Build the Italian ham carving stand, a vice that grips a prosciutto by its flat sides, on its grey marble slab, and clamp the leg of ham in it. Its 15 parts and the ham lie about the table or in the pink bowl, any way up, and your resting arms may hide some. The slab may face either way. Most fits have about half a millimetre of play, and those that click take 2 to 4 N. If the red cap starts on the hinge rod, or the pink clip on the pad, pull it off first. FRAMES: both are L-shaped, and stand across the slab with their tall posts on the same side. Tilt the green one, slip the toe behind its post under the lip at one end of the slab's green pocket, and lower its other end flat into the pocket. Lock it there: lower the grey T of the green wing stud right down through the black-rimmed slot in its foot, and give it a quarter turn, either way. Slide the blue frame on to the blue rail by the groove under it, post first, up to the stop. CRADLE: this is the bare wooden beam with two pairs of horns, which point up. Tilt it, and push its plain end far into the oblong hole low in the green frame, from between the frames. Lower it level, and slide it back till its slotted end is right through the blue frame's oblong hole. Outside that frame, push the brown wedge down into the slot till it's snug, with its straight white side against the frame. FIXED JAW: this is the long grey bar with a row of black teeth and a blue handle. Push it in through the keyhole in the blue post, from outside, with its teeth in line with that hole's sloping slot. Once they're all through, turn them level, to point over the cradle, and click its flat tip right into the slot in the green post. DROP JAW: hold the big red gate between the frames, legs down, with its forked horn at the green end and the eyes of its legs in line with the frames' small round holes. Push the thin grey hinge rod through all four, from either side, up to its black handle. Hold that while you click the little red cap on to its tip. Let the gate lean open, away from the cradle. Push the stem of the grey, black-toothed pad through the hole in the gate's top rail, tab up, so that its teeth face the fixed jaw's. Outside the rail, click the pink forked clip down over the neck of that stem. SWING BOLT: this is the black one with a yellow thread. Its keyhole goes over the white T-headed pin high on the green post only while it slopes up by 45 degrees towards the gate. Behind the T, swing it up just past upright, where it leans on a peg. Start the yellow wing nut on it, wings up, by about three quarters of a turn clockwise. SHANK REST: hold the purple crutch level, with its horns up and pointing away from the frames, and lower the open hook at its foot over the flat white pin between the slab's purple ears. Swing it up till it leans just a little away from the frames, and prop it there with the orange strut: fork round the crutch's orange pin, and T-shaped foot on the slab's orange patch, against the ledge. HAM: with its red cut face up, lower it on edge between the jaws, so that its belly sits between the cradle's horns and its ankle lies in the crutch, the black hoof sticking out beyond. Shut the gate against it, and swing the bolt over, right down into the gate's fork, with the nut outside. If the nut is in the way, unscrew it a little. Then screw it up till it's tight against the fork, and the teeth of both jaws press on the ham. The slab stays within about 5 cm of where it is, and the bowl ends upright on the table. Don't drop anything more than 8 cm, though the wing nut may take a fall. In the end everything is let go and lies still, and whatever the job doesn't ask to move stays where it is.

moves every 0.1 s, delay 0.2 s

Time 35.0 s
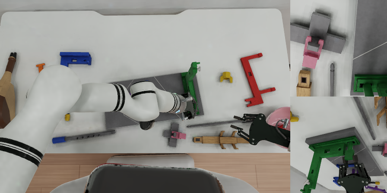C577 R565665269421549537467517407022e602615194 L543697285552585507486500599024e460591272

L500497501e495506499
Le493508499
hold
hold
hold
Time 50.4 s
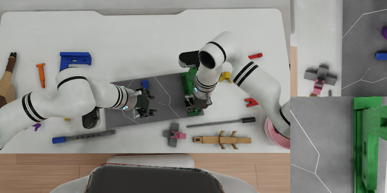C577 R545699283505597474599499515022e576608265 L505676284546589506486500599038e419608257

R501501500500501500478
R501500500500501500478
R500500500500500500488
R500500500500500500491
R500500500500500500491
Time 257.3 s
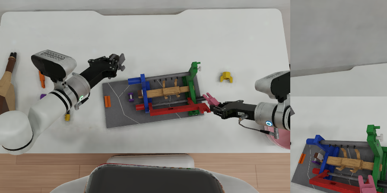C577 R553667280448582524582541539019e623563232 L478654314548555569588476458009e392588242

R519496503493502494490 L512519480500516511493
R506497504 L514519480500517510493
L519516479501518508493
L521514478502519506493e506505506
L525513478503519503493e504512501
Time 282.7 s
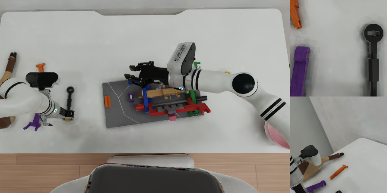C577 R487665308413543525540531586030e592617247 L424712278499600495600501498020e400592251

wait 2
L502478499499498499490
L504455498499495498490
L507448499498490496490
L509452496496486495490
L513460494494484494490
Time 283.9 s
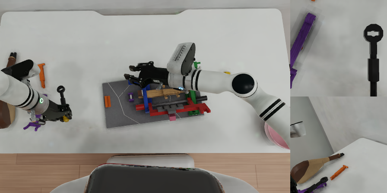C577 R487665308413543525541532586030e591617246 L434683274516598486594489533020e392576248

L520477502495484493490
L520478503494484493490
L521479505494484493490
L520480508495484493490
L521481509495484492490
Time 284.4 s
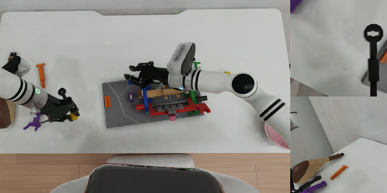C577 R487665308413543525541532586030e591617246 L445671274534593483577483561020e391572247

L521482510495484492490
L521484511494484491490
L521485514495484491490
L521487515495484491490
L521487516495485491490
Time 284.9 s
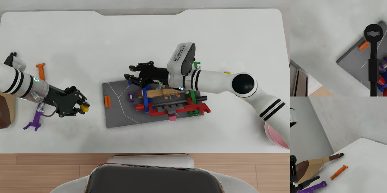C577 R487665308413543525541532586030e591617246 L456662279551585487554481582020e391573246

L521488519494484490490
L521489520494484490490
L519490521495485490490
L518491523495485489490
L517492525495485489490
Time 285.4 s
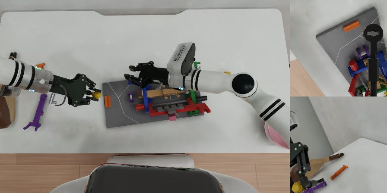C577 R487665308413543525541532586030e591617246 L466656288567574495526484595020e391577246

L517493525495485489490
L515494527495485488490
L513496528495485488490
L510500527495486489490
L509502524496489490490
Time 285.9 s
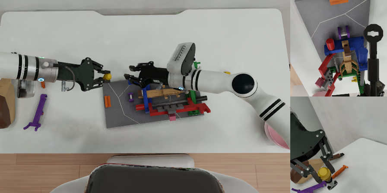C577 R487665308413543525541532586030e591617246 L474652301579560509497490599020e393584246

L506503519497491492490
L505503515498493493490
L503504512498494495490
L503504510498496496490
L503503509499497496490
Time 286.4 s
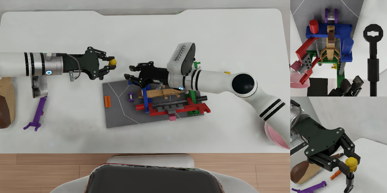C577 R487665308413543525541532586030e591617246 L477653311585549519479498598020e396592246

L502502508499497497490
L503501507499497497490
L502501508500497497490
L502502507500497497490
L502501504
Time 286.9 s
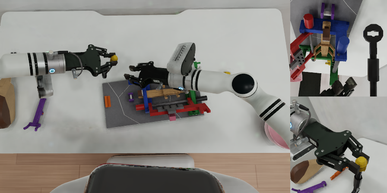C577 R487665308413543525541532586030e591617246 L477655315586545523473501596020e399596247

hold
hold
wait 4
R491500505
R481501510
R475500511
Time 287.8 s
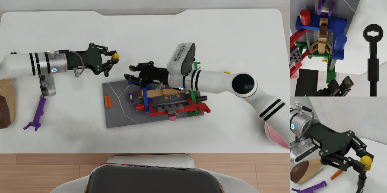C577 R486665308413543525541532585030e591617247 L478656316587543525471502596020e400598247

R475501510
R484501506
R487502505
R488503506
R486503504
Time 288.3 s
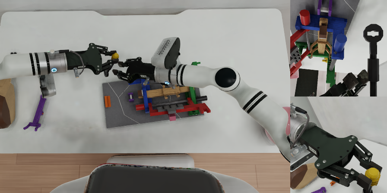C577 R477667312413543525541533585030e583618252 L478656316587543525471502596020e400598247

R488502503
R493500502
R495500503
R494501503
R494501501
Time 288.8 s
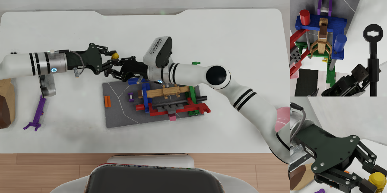C577 R473668314413543525541532585030e578619254 L478656316587543525471502596020e400598247

R493500501
R493501503
R494500502
R497499500
R499499500
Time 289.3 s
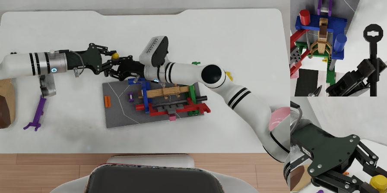C577 R470670315413543525541532585030e575619254 L478656316587543525471502596020e400598247

hold
Re501497504
Re501497504
hold
R501500502
hold
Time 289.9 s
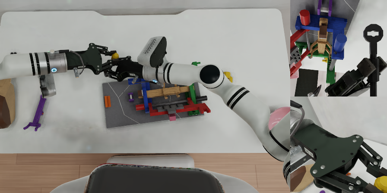C577 R469669314413543525540533585030e575619255 L478656316587543525471502596020e400598247

hold
hold
hold
hold
R500500500499500500470
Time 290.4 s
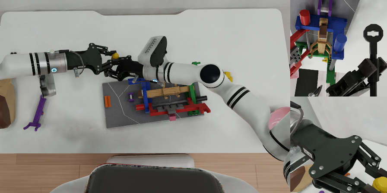C577 R469669314413543525540532586030e575618255 L478656316587543525471502596020e400598247

R500500500499500500470
R500500500500500500482
R500500500500500500486
R500500500500500500486
R500500500500500500486
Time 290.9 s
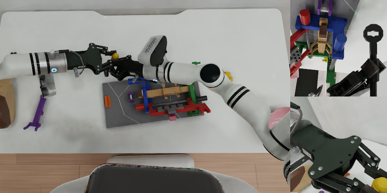C577 R469669315413543525541533585015e575618255 L478655316587543525471502596020e400598247

hold
hold
hold
hold
L500500500500500500514
L500500500500500500509
L500500500500500500506
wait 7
L493496498
L485493496
L482491495
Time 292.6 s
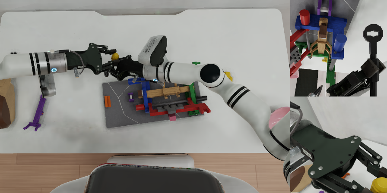C577 R469669315413543525541533585015e575618255 L478655316587543525471502596028e399598247

L485492496
L489494496
L494496498
L494497498
L494496498
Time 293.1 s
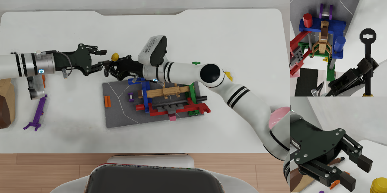C577 R469669315413543525541533585015e575618255 L471652315587543525471502596028e397595244

L493496498
L493496498
L493496498
L494496498
L497497499
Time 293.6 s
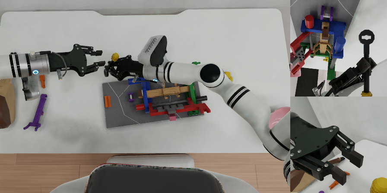C577 R469669315413543525541533585015e575618255 L468651314587543525471502596028e395594243

hold
hold
hold
R506478502502500500490 L491480498
R512456504505501500490 L483461495
R516452508508501499490 L486471498
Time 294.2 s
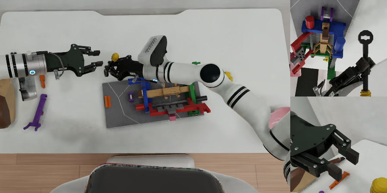C577 R469668314413543525541533585015e576617256 L467649313587543525471502596028e394593243

R516461506508501498490 L494492498
R515465505507501498490 L500502498
R509478504506500499490 L500502499
R512478505506501499490e514489500
R515474503505502499490
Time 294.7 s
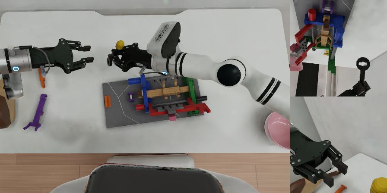C577 R476649317414541531543525587015e590606260 L463640312587543525471502596028e391587240

R520467506509502499490
R513480504506501499490
R515482502506501499490
R521477502507502498490
R526471504509503498490
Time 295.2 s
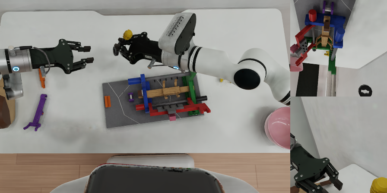C577 R482637318415539537546517587015e598599260 L463640312587543525471502596028e391587240

R517482504507501499490
R520487502507502499490
R528486500507504499490
R534481501511504497490
R521489501506502498490
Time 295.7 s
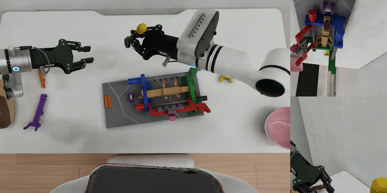C577 R492627319417535544549506587015e607592255 L463640312587543525471502596028e391587240

R523495499506502498490
R531497497508504498490
R539497497510505497490
R525499498506503498490
R524505497505503498490
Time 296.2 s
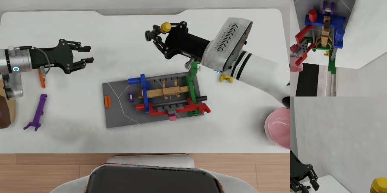C577 R507622319421531554554491584015e615589245 L463640312587543525471502596028e391587240

R528509495508503498490
R536514494509504497490
R524507497505503498490
R522511497505503498490
R525516495507504498490
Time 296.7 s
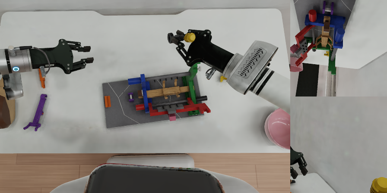C577 R520625317425526561557478579015e621584235 L463640312587543525471502596028e391587240

R532525493507504497490
R520515496504503499490
R517516496504502498490
R520520495506503498490
R525530493506504497490
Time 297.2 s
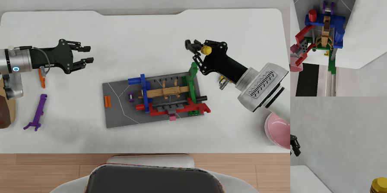C577 R531632315430522567560468573015e623584229 L463640312587543525471502596028e391587240

R515518495503502499490
R513518495503502499490
R515522495505502499490
R519533493504503498490
R512520496503502499490
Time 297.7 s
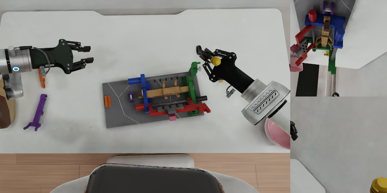C577 R541643313433519572562460568015e622590225 L463640312587543525471502596028e391587240

R509520496503502499490
R511525496504502499490
R512531494502502499490
R508522496502501499490
R502517497e490517494
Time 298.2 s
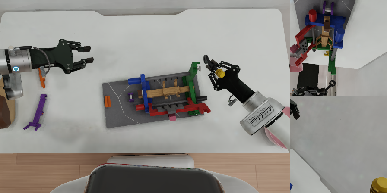C577 R548656311437516576563454562015e618599223 L463640312587543525471502596028e391587240

R499516497502501500490e490517493
R498515497
R497512497
R498508498501501500490
R497507498
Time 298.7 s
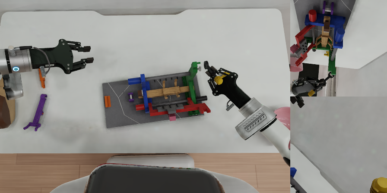C577 R549664309438515577563451560015e614607221 L463640312587543525471502596028e391587240

R498508497
R499508498
R498508498501500499490
R498504499
R498501499
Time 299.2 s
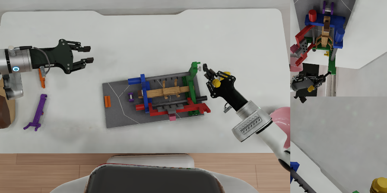C577 R549668309439514578564450559015e611610221 L463640312587543525471502596028e391587240

hold
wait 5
R498500500500500501506
R496500499
R495500499
R495500499
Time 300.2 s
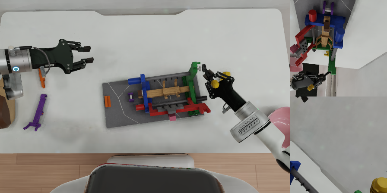C577 R548669308439514578564450558015e610611221 L463640312587543525471502596028e391587240

R495500499
R495500499
R497500500
hold
hold
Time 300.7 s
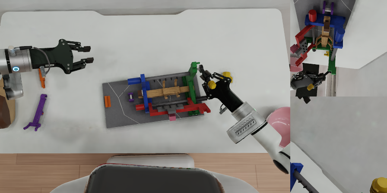C577 R546669308439513578563450559015e610612221 L463640312587543525471502596028e391587240

hold
R497500500
R495500500
R493500499
R494500499
R496500500
